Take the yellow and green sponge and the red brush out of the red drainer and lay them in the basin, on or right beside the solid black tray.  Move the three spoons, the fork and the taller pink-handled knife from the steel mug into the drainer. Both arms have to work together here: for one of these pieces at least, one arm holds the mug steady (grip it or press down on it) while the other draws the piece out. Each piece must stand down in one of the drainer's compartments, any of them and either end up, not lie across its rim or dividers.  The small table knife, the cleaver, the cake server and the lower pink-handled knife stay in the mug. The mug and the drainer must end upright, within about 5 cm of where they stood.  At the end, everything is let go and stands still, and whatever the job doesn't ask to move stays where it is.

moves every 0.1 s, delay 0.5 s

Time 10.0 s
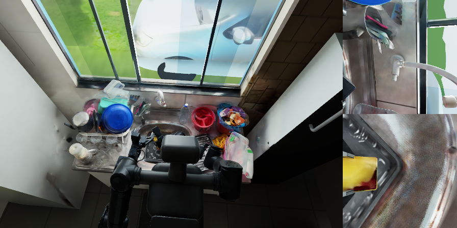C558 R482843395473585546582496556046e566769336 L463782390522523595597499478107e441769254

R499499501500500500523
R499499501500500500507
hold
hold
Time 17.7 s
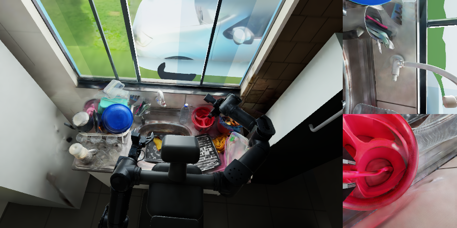C558 R576799428474595518556500583027e618721347 L463782390522523595597499478107e441769254

R500500500500500500489
hold
hold
hold
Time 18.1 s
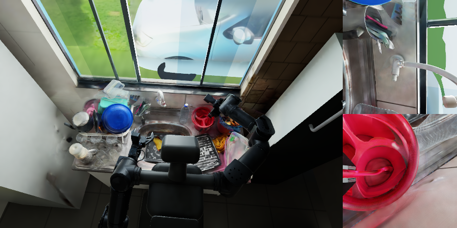C558 R576799428474595518556500583012e617721347 L463782390522523595597499478107e441769254

hold
R504481497
R508463494
R504448497
R496445499
R487444498
R484445497
R480462488504499502490
R477479479506498503490
R480491473504499503490
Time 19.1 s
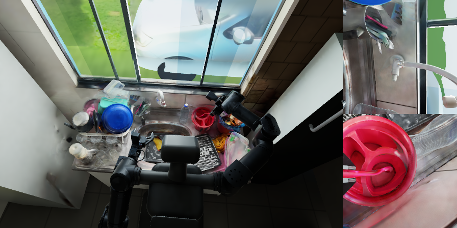C558 R578787425474595517557501582012e620715345 L463782390522523595597499478107e441769254

R480497472504499504490
R479500471505499504490
R480504469504500503490
R488503481502500502490
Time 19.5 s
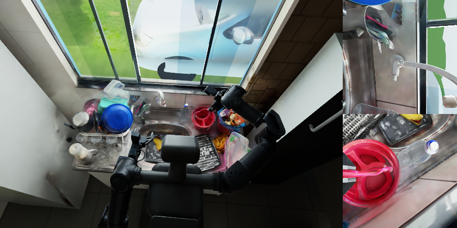C558 R571770421472594520556499583012e622709344 L463782390522523595597499478107e441769254

R488502481503499503490
R483502476505500503490
R479503470504499503490e510502485
R488503481502499502490e507496490
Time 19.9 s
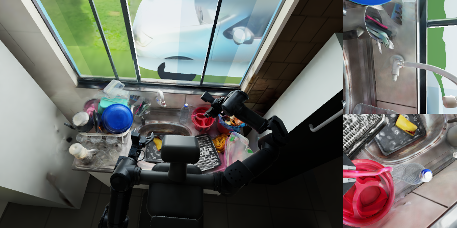C558 R562769409468591526556496583012e627714339 L463782390522523595597499478107e441769254

R490504484503501502490
R482505479505502503490
R477508472504502503490
R486506482
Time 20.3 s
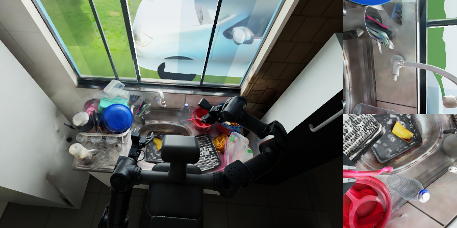C558 R555770399464588530555494583012e629718335 L463782390522523595597499478107e441769254

R485509485502502502490
R479512484503505503490
R473518476502505504490
R482512484501503503490
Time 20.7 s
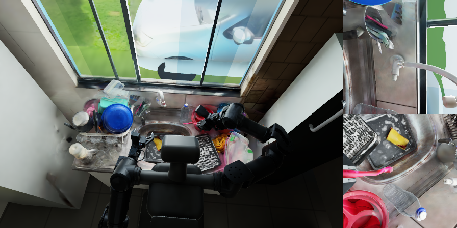C558 R549771391461585535557492582012e632719331 L463782390522523595597499478107e441769254

R482515486500505502490
R478518490502509503490
R470525482501508504490
R481517487500505502490
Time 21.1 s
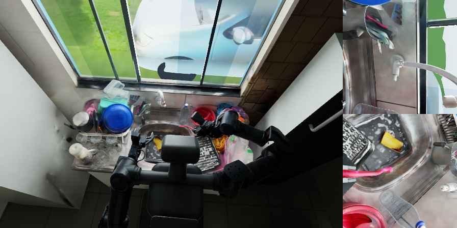C558 R542775385461582542562490578012e632723330 L463782390522523595597499478107e441769254

R480518489499506502490
R478521496501511503490
R473527491500510504490
R473529491500511504490
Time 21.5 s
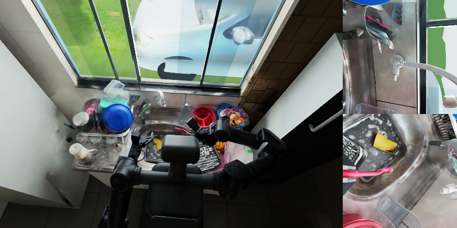C558 R534781381462579549570490571012e629730331 L463782390522523595597499478107e441769254

R473529492500512504490e472542496
R474528491499511503490
R474528492499511503490
R473528494500512504490
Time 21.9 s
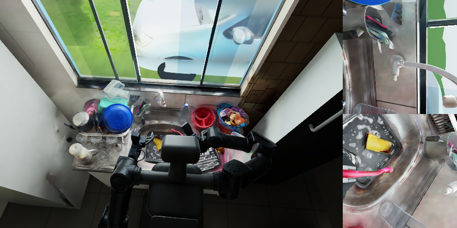C558 R527787379466577554578491562012e624738332 L463782390522523595597499478107e441769254

R474527492499511504490
R476529492499511503490
R476530495500512503490
R478530493500511503490e467529479
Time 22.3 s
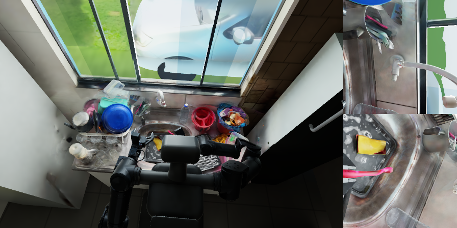C558 R516798377473574562588493546012e613754331 L463782390522523595597499478107e441769254

R482532493500509502490e471526476
R487536494499509502490
R491529496499507501490
R495527496500505501490
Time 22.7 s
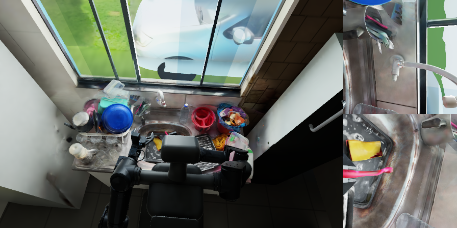C558 R507808376481571567595497530012e601766327 L463782390522523595597499478107e441769254

R498526498501504501490e488511482
R500526497500503500490e489510481
R500516497
R500512499499502500490
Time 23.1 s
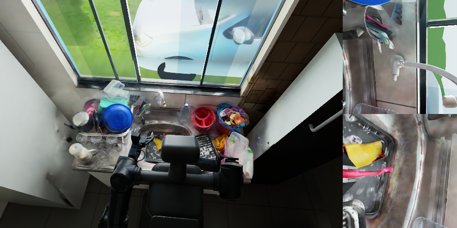C558 R501819375488570570598499518012e591774320 L463782390522523595597499478107e441769254

R500511501500502500490
R501512501501502500490
R501510500
R500509499
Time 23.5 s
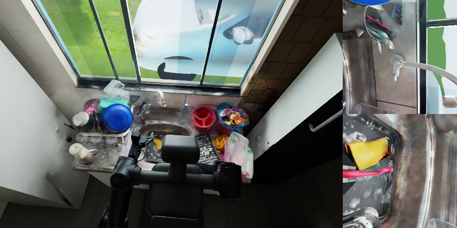C558 R500829374491569572599500513012e587778314 L463782390522523595597499478107e441769254

R500507500500501500490e494504491
R500507500e494504490
R500508499499502500490
R501507500
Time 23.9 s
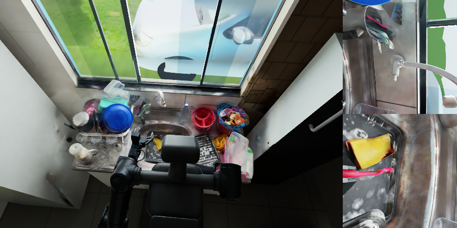C558 R500834374493569572599500510012e585779312 L463782390522523595597499478107e441769254

R501503501500501500524
R501501501501501500524
R500499501501501501520
R500500500500500501505
